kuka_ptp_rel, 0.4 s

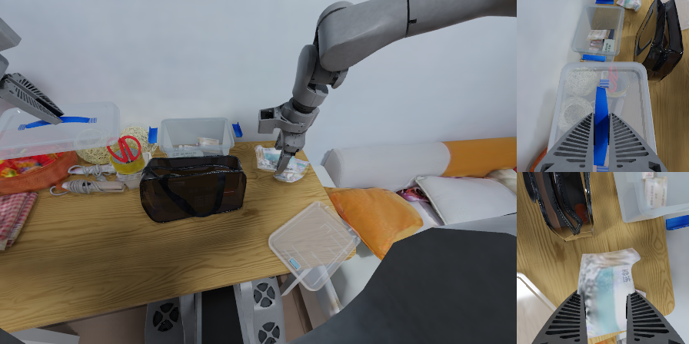R joints 58 -46 -141 -123 69 -53 15, 338 -223 164, 22 -2 -98, 96 -16 22, 73. L joints -54 50 153 -59 -60 -5 -71, 446 374 269, 12 -38 -92, -98 -19 -5, 23. Base. Head -15 49. Camera -115 9 633, 64 -24 -73, -21 -97 14

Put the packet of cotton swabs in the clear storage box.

R: PTP_REL {A1 -2.16, A2 4.09, A3 2.20, A4 8.64, A5 -4.23, A6 2.89, A7 7.68}
R: GRIP(69.1)
L: GRIP(19.2)
